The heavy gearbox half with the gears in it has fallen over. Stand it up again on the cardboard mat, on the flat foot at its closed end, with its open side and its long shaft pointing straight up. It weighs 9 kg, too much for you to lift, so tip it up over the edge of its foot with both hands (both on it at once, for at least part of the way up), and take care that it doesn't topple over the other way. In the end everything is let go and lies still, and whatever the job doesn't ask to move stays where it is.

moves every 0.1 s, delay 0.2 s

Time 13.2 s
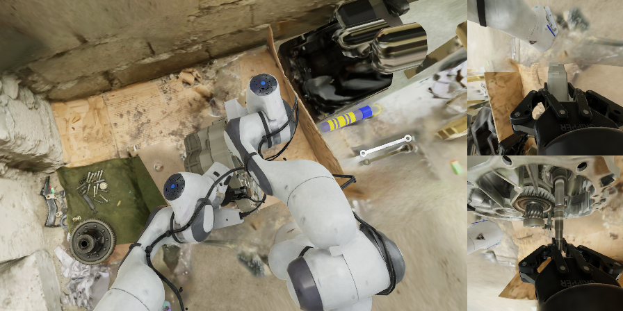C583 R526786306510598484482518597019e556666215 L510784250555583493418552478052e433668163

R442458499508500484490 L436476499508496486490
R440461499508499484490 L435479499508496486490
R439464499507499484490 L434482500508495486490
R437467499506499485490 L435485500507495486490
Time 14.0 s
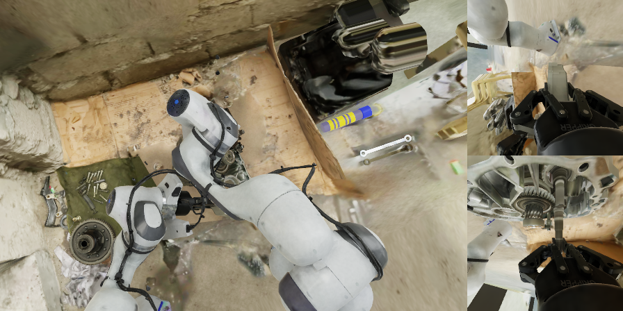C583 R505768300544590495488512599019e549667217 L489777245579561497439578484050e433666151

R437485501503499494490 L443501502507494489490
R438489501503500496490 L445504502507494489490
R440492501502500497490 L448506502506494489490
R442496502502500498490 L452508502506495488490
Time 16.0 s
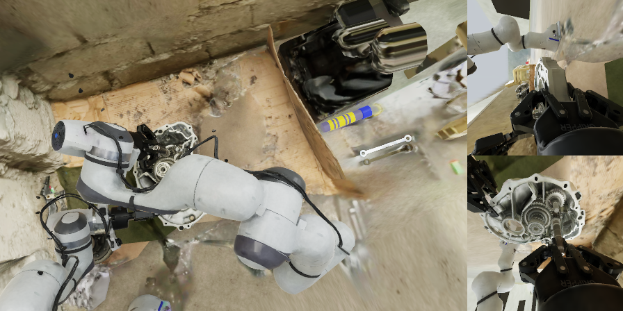C583 R450763289549587503490503599018e524682241 L448790239596524511477597489051e408672172

R499501506501502495490 L497494500508504493490
R496502506502501495490 L495496500508504493490
R496502506502501496490 L495496500508504494490
R496503506502501496490e486509500 L494496500507504495490
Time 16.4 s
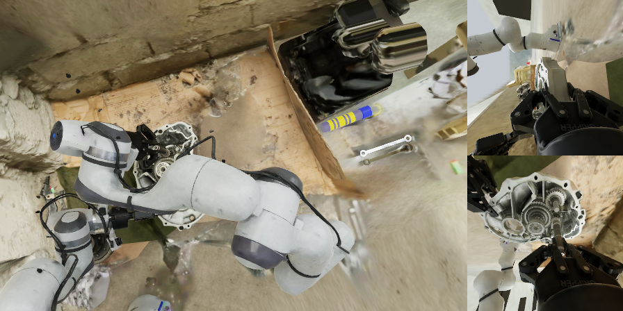C583 R450763289551586502490503599018e522683241 L448790239597522510479597490051e407673173

R496503506502501497490e487509500 L494496499507503496490
R496503506502501497490 L494496499507503496490
R496503506 L494496499507503497490
R496503506 L494496499507503497490
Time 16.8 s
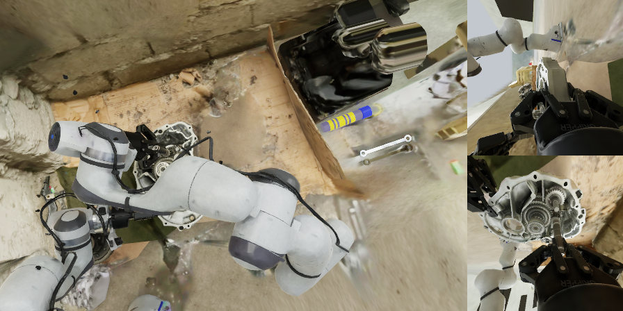C583 R450763289553585503491502600018e521683241 L448789239598520510481598491051e406674175

R496503506 L494497499506503497490
R495503506 L494497499505502498490
R495503506 L494497499504501499490
R495503506 L494497499503501501490
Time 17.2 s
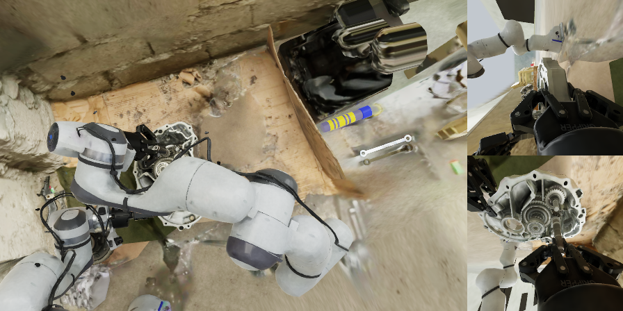C583 R450763289554584503491503600018e520684241 L448789239598516508484599494051e404675176

R495503506 L493497499503500501490
R495503506 L493497499503500501490
R495503506 L493497499503500501490
R495503506 L493497499503500501490
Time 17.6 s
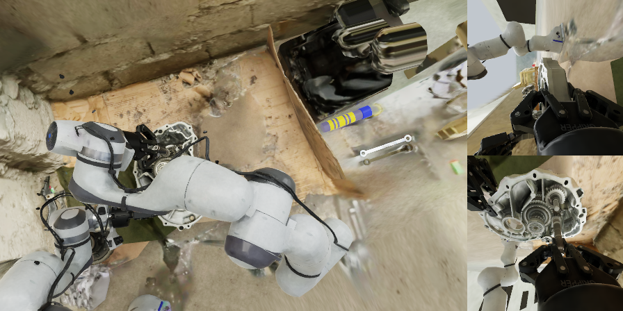C583 R450763289555584502492503600018e519685241 L448789239598516508485599495051e404675177

R497502504501500502539 L496498499503500501537
R499501501501500502539 L498499500503500502537
R498500501501500502539 L497499500503500502537
R499502498501499501528 L497499499501500501533
R498505493500498500515 L498498497498500501521
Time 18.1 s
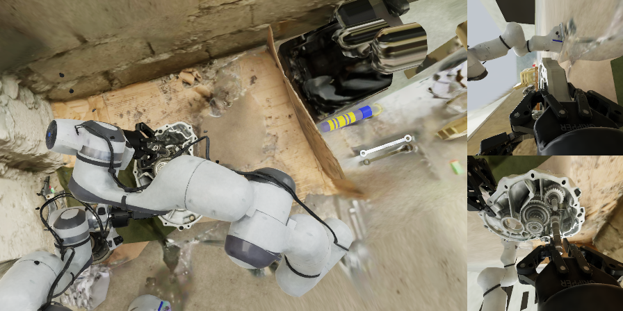C583 R450761291554584502493502600042e519685241 L448789240598516509484599499067e403675177

R498508491 L499497496496500500509
R493498489 L493496491496500500500
R488489489e491502492 L487494487496500500500
R491477487499497500500e494499488 L481488481496499500500
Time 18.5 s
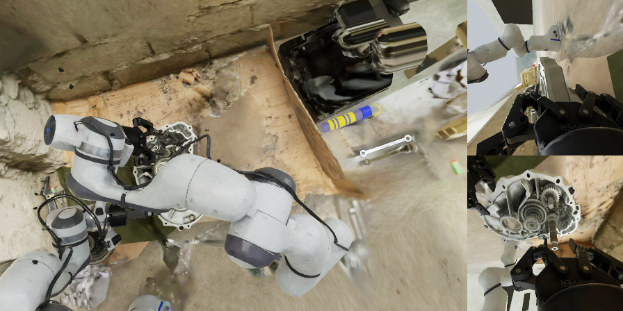C583 R450759292554584502494501600057e519685241 L446790240598517509483599501088e402676177

R495470485499497500500 L478481477496499499500
R498474483497497501500 L481478478496499499500
R514476479497497501500 L486466477496499500500
R529478476496497502500 L491456476496499500500
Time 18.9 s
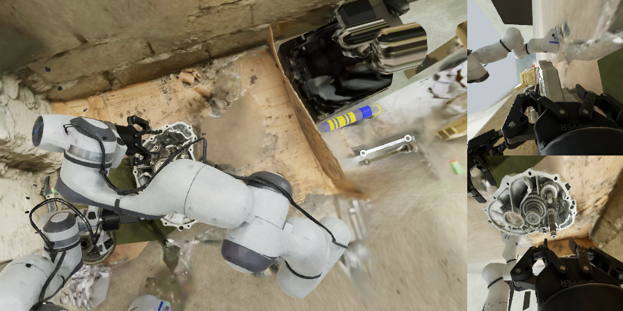C583 R449748291555583505494499600057e518684238 L438790235598516508484599500088e401675175

R533487475496497501500 L497454479496500501500
R533496476496498501500 L502458481495499502500
R529505478496498501500 L507466483494499503500
R524513480496498501500 L510473484494499502500
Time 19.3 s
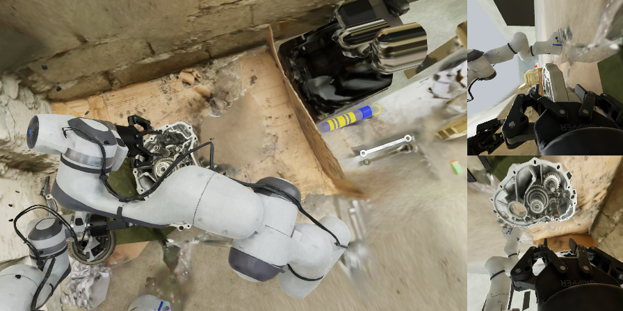C583 R455738289554584505493498600057e522680235 L433781232599514508486599503088e402673171

R518517482496497501500 L511477485493498502500
R513519484497497501500 L510480486493498501500
R510519485497497502500 L510481486493498501500
R509519485497497503500 L509480487493498501500
